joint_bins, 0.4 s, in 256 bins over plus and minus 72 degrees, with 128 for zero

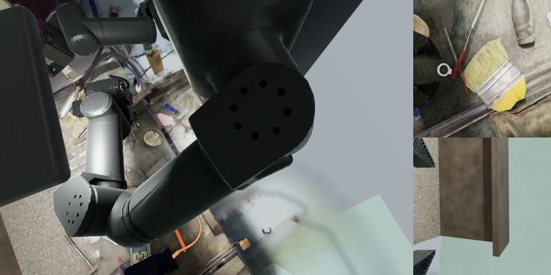R joints 1 -9 -1 -119 -8 41 5, 582 -228 224, 94 14 -30, 15 -99 1, 108. L joints -66 9 -108 -98 148 3 74, 251 -89 36, 0 -1 -100, -18 -98 1, 32. Camera 108 278 788, -11 -27 -96, -92 38 0

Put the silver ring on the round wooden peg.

128 128 128 128 128 128 128 255 128 127 127 132 128 130 126 79
